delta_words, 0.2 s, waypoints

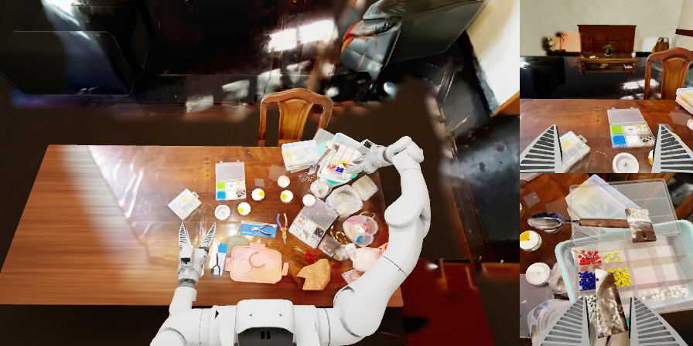R 450 1196 595, -28 93 25, 61 -3 79, 54. L -237 1137 294, 1 35 94, 100 -1 -1, 119. Camera 1415, 1 91 42, 100 -1 0

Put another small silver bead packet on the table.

R left 1 down 4 away 1 tipaway 0 close 1
